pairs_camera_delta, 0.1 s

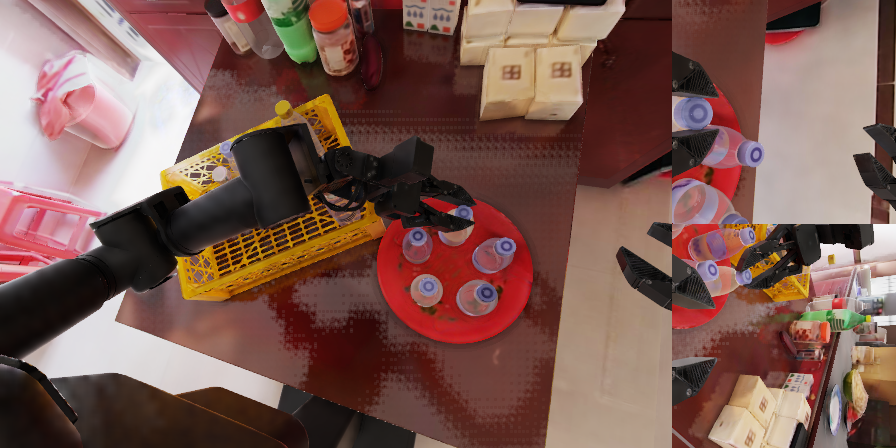R 394 26 417, -43 -60 68, 80 -61 -3, 46. L 221 -18 556, 91 24 34, -17 96 -21, 28. Camera 731, -22 -25 -94

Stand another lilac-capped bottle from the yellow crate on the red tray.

R: position x=+0 y=+0 z=+0 rotation rx=+0.0 ry=-0.1 rz=+0.0 grip=+1 | L: position x=-2 y=-2 z=-1 rotation rx=+0.4 ry=+0.1 rz=-0.1 grip=+18
